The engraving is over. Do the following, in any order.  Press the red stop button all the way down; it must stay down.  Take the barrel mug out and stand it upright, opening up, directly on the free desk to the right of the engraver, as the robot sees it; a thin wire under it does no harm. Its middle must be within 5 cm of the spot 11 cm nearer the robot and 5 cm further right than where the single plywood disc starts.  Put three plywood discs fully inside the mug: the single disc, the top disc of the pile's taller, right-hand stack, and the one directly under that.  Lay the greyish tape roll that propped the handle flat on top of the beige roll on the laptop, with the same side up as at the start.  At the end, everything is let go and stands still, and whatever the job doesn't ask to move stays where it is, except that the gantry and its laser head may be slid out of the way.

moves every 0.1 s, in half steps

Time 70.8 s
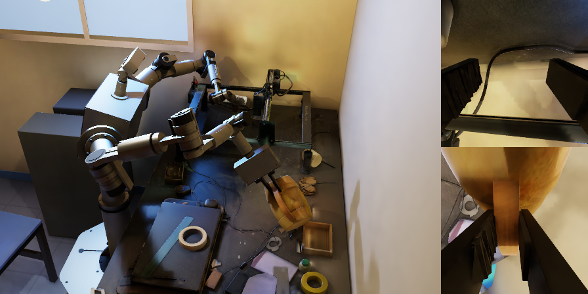C535 R553770563557579480582443509019e480690517 L528800781527561575406500533071e486735789

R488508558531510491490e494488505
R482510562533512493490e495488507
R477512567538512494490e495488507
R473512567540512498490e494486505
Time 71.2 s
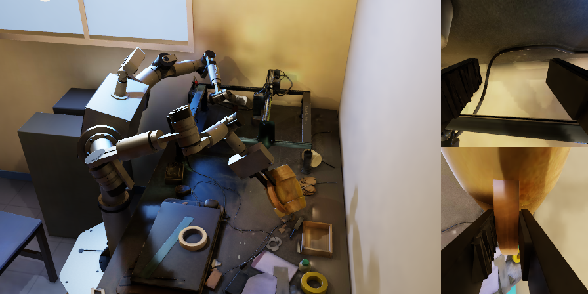C535 R548773578561579498578440482019e479687518 L528800781527561575406500533071e486735789

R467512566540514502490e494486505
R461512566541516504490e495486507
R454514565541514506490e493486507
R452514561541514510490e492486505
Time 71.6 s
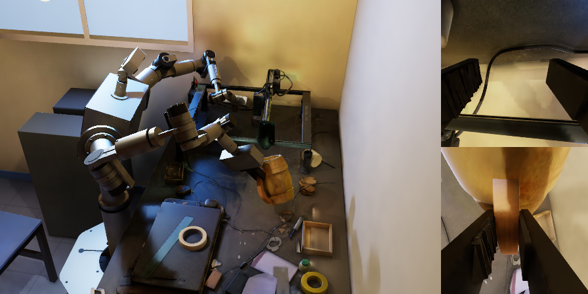C535 R539776593558580516576453456019e478684520 L528800781527561575406500533071e486735789

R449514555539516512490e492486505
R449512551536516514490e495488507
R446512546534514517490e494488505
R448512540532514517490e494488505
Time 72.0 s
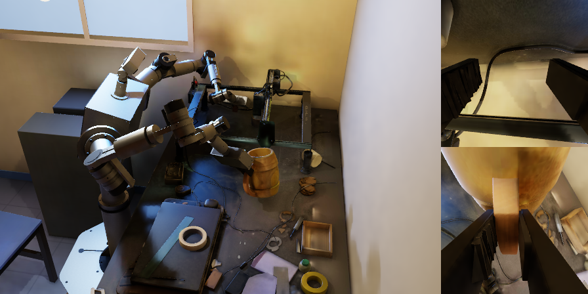C535 R528779603552579531573477436019e476681521 L528800781527561575406500533071e486735789

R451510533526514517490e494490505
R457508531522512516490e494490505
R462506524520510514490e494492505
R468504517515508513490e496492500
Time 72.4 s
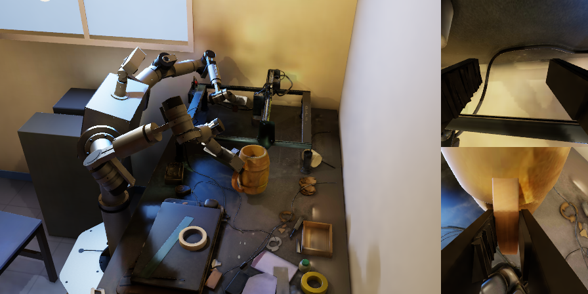C535 R519780609546579539569496427019e475680521 L528800781527561575406500533071e486735789

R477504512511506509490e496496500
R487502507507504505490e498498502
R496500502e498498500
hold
